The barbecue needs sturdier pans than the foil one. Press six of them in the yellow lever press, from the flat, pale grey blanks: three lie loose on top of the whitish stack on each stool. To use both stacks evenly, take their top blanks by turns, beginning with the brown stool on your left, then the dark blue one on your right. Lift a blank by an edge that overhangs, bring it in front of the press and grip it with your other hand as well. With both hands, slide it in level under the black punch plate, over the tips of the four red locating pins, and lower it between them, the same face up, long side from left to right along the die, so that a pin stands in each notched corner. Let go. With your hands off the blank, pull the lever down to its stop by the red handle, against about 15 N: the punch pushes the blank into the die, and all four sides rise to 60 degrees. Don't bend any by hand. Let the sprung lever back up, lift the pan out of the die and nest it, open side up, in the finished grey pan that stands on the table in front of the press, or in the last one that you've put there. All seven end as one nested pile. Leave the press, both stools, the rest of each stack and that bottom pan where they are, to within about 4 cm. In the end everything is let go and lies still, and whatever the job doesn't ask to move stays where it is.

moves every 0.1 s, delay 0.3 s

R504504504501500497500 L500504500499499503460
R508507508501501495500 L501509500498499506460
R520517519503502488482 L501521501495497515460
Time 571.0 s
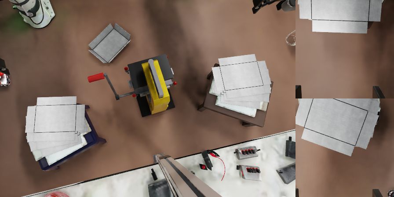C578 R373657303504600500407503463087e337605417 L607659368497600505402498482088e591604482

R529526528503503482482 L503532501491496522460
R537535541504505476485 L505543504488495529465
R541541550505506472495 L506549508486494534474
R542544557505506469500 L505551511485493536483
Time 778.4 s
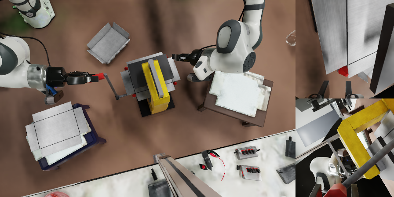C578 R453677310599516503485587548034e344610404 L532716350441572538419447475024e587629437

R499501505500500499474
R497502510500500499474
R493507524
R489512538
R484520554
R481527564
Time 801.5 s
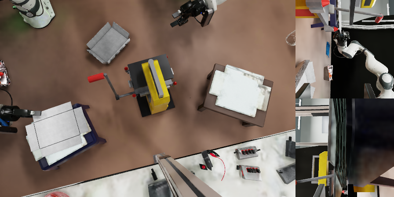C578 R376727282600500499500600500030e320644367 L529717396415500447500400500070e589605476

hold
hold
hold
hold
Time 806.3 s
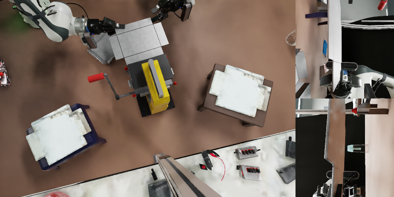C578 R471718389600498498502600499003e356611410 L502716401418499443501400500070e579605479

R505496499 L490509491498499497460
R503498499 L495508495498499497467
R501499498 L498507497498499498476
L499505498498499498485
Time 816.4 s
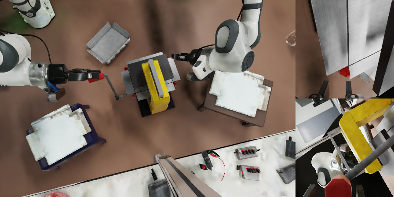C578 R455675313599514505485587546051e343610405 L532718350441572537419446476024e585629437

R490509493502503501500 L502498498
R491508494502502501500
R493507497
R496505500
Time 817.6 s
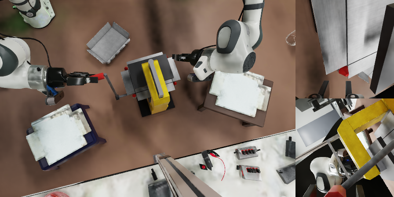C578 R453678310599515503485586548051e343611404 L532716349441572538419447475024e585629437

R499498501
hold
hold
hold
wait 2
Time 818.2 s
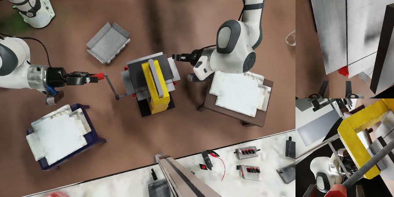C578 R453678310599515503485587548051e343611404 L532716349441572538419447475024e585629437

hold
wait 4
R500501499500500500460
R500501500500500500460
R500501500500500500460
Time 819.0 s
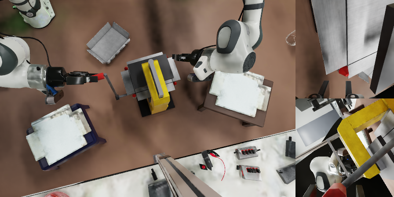C578 R453678310599515503485586548051e343610404 L532716349441572538419447475024e585629437

R500501500500500500461
R500501499500500500470
R500500499500500500474
R499502504500500500474
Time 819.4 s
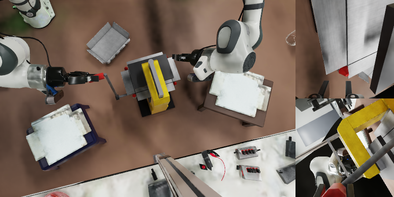C578 R453678311599515503485586548028e343610404 L532716349441572538419447475024e585629437

R497503509500500500474
R493508524
R489512537
R484520552
R481527562
R480536566
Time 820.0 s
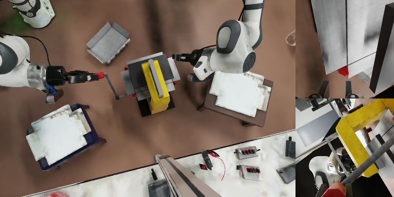C578 R452678312599516503485586549025e343610406 L532716349441572538419447475024e585629437

R480543566
R481549561
R483553557
R485554548
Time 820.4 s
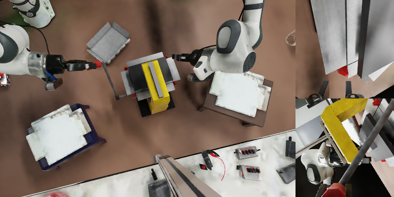C578 R448684327599516503485586549025e341606415 L532716349441572538419447475024e585629437

R488554541
R487562541
R487571543
R488575539
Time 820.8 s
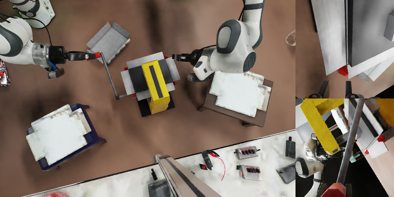C578 R444694340599514502487586549025e340605420 L532716349441572538419447475024e585629437

R489578535
R491578529
R492576524
R494573519
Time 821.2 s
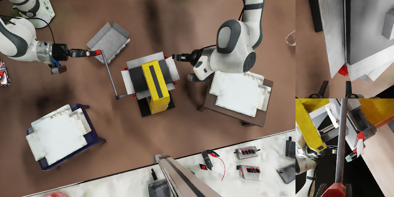C578 R441705348599513502487587547025e341606417 L532716349441572538419447475024e585629437

R495570514
R497567510
R498565506
R499561503
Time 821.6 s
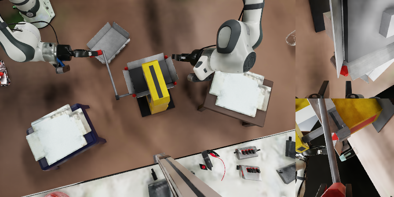C578 R439718354599513503487587548025e342608409 L532716349441572538419447475024e585629437

R499557501
R500549499
R500548499499501504490
R500548499500501505490
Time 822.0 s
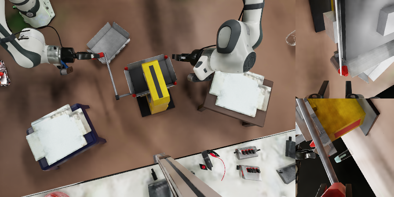C578 R439728356599514503486586549025e344612400 L532716349441572538419447475024e585629437

R500548499501501506490
R500548499501501506490
R500548499501501506490
R500548499501501506490
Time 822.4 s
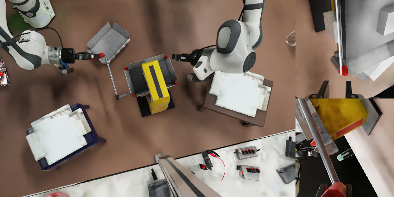C578 R439729356599510503489588547025e344614397 L532716349441572538419447475024e585629437

R500548499501501506490
R500548499501501506490
R500548499501501506490
R500541499502501506490
R500534499502501506490
R500515498502501506490
R500496497502501506490
R502472492502501506490
R503449487501501506490
R506430478499501504490
R508420470498501504490
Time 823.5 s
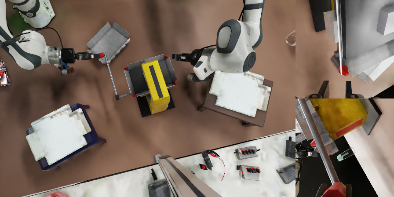C578 R439729356599511504488587548025e344613399 L532716350441572538419447475024e585629437

R511420460497502503490
R513425453498502503490
R515435447499501503490
R517443444
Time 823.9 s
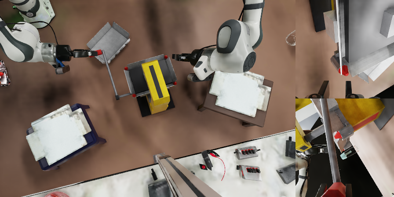C578 R440711351599513504487586549025e342607412 L532716350441572538419447475024e585629437

R518452438
R520456433
R520464432 L497504499
R520470432 L495507499
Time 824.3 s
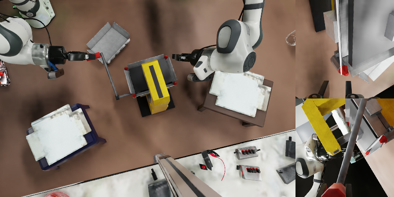C578 R445691337599515502485586548025e340605419 L532716350441572538419447475024e585629437

R517479444 L490515497
R514486455 L485521495
R509491470499499498521 L482526494
R506495480500499499520 L480530493
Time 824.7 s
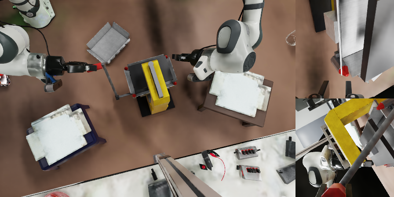C578 R450681320599517502484586548025e342607413 L532717350441572537419447475024e585629437

R504496487500500499521 L483526493
R503498491500499499513 L487522493
R503500493500499499505 L491514493500500501490
R503500493 L494508493500500500490
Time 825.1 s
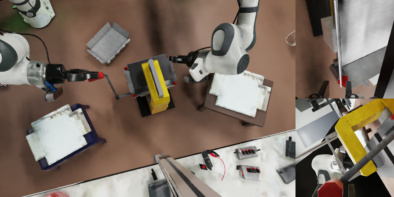C578 R452678313599516502485587548036e343609407 L529722349441572537419447475024e584631435

R503500493 L495505494500500500493
R503500495 L496504494
R503500498 L496504494
R502500501 L496504494
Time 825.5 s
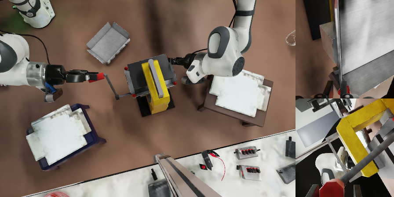C578 R452677312599516502485587548045e343609406 L527725349441571537420446475014e583632434

R501499502 L496504494
R500499502 L496504495
R499499502 L497503496
L498502497
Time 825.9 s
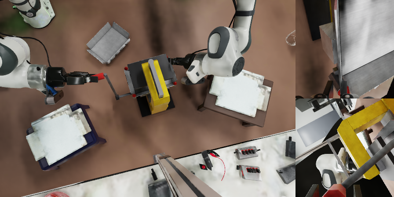C578 R453678310599515503485587548045e343610404 L527726349441571537420446475014e583632434

hold
hold
hold
hold
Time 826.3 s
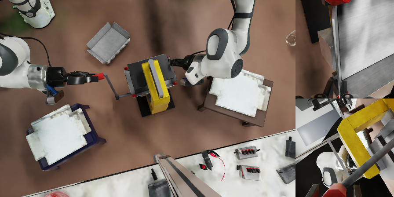C578 R453678310599515503485587548045e343610404 L526727348441571537420446475014e583634433

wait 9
R497497505 L499499500500500500486
R494495508 L499499500500500500486
R486488516 L499499500500500500489
R478483523 L501501502
R466478529 L501501502
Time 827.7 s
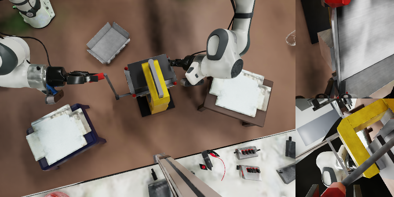C578 R452677311599515503485587548045e343610405 L526726347440571537420446475007e583634433

R457474533 L501501502
R453476531 L502496502
R452478528 L502491502
R462484522 L502480502503500501497
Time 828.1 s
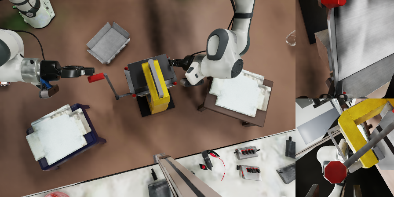C578 R447673317599515504485587547045e341607412 L526726347440571537420445475003e583634433

R472489516 L502470502506500503497
R485495510 L502465502508501504497
R493499505 L503464501509501506497
R498501501 L503473501507500505497
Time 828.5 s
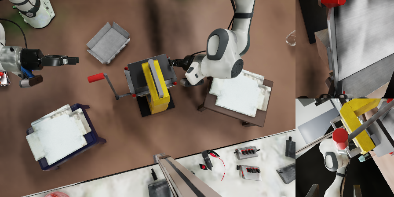C578 R434666324599515503485587547045e337604424 L526725347440571537420446474003e583634433

R499501499 L503481500505500505497
R499500498 L500485504505500505497
R500499498 L497484510505500505497
R501499498 L494480520507499505497
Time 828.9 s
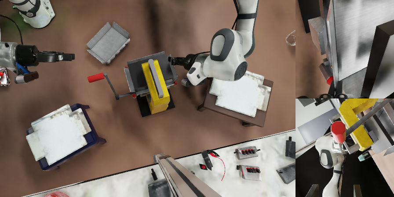C578 R431666326599515503485587547045e336603428 L526719347439568542420447472003e584636431

R502500499 L491475529508499506497
R502500499 L490473538510499506497
R502500499 L491470546510499506497
R502499498 L491470551509499506497
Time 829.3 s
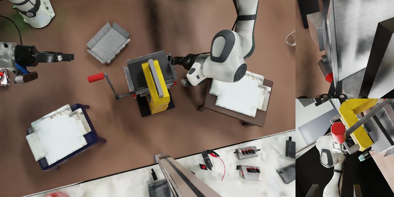C578 R431666326599515503485587548045e336603428 L525718349439565545421447470003e584636431

R501499498 L492469554508499505497
R501499498 L492471556507499505497
R501499498 L492472557506498504497
R501500498 L492475559505498504497
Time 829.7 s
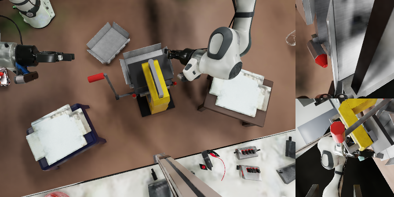C578 R431666326599515503485587548045e336603428 L521715358437559550423447466003e584633433

L492478560503498503497
L490482563501497502497
L488485566499497502497
L481491568497495501497
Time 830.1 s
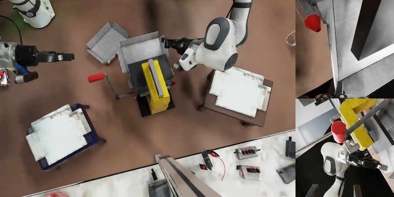C578 R431665326599515503485587548045e336603428 L517711371436555555423448463003e584626440

L475496568495494501497
L462507561493489500497
L452516555492485498497
L444524548491481497497
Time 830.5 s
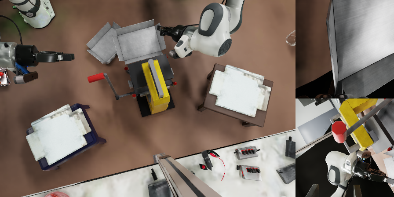C578 R431665326599515503485587548045e336603428 L511710386436554555424449461003e582618450

L441528544491480496497
L441530540491478495497
L443530537492478494497
L445529534492478494497
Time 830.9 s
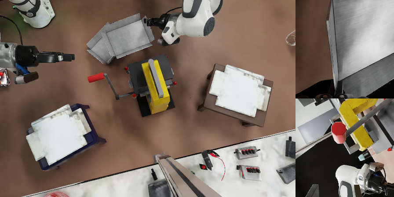C578 R431666326599515503485587548045e336603428 L493717398430558543428447454003e578611461

L445528532493478494497
L446528528493479495497
L446530525493480495497
L459526517493484496497
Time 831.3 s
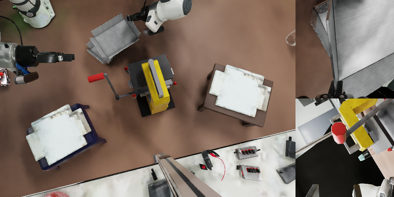C578 R431666326599515503485587548045e336603428 L471729408426564523437447444003e571610467

L468521509494488497497
L483511498496493498497
L493503490496496499497
L500498487496498500497
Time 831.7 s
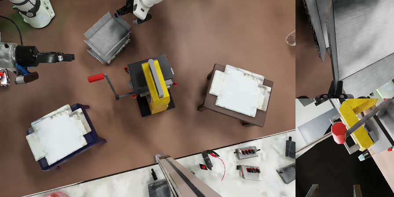C578 R431666326599515503485587548045e336603428 L455737419427569506445447435003e563612467

L503495488496498501497
L504494491496499501497
L505494492497499500497
L505495494
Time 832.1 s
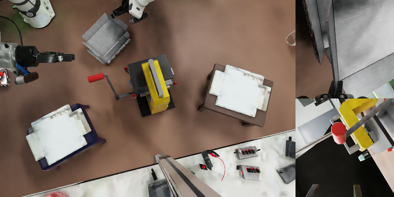C578 R431666326599515503485587548045e336603428 L451741419428570502447448433003e559615465

L505495496
L504496498
L503496500
L502496501
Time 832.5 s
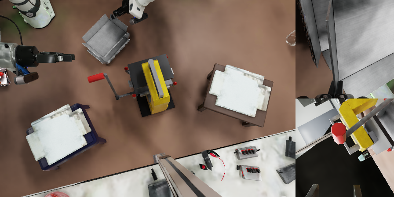C578 R431666325599515503485587548045e336603428 L451740418428570500448447433003e559615464

L502497503
L503499503
L503501504
L502501504
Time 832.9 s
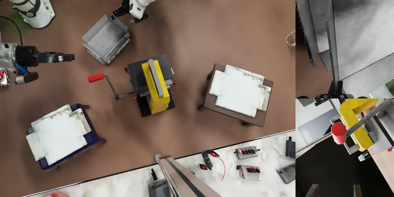C578 R431666325599515503485587548045e336603428 L451739416428569499448446434003e560615465

L501501503
hold
hold
hold
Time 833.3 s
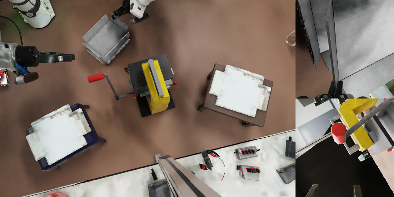C578 R431666325599515503485587548045e336603428 L452739417428570499448446434003e560614465

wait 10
L499503500
L499506500
L499515499501500497497
L498524499502500495497
L498533498502500493497
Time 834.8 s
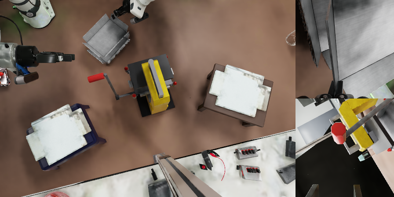C578 R431666326599515503485587548045e336603428 L452739417428570500448446434003e560614465

L498539496502500492497
L497536493501500493497
L495531491500500494497
L495523489499500496497
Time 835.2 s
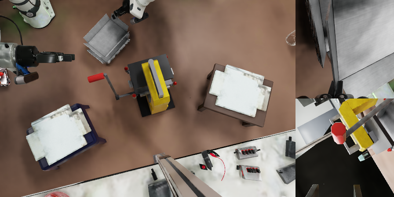C578 R431666326599515503485587548045e336603428 L452743419430571502447449432003e559615464

L496516489499500497497
L497512490499500497497
L497511491498500497497
L498510492498500497497
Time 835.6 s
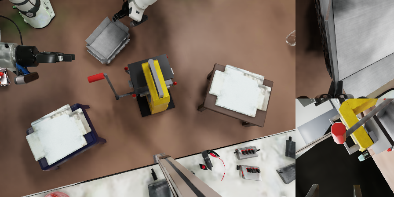C578 R431666326599515503485587548045e336603428 L452749420432574503445453431003e556618461

L498510492498500497497
L498510493
L498508495
L499505497
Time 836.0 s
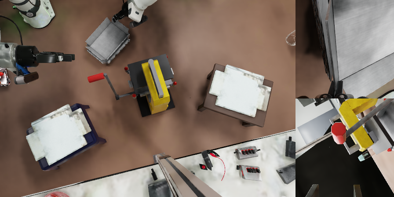C578 R431666326599515503485587548045e336603428 L451749419433574503444453432003e556619460

L499502499
hold
L500498500
L501497500
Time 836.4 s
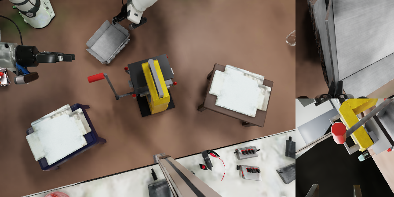C578 R431666326599515503485587548045e336603428 L451752417435576502443453432003e554620459

L501498500
L501498500
L501498500
L501498500
L501498500
L501498501
L501498501
L501498501
L501498501
L501498501
L501499501
hold
L502500501
L502500501
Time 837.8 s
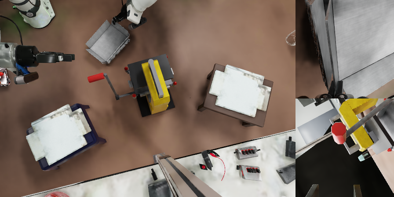C578 R431666326599515503485587548045e336603428 L450752417435576502444453432003e554621459

L502500502
L502500501500500500514
L502499501500500500513
L502499501500500500513
L502499501500500501509
L505497501
